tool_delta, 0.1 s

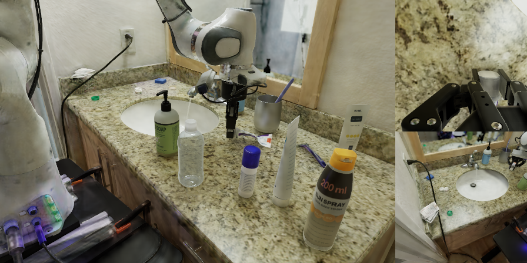R 103 373 735, -1 100 2, 16 -2 99, 28. Camera 400, 0 45 89, 100 -1 0

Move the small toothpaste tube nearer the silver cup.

R493501510503499502472
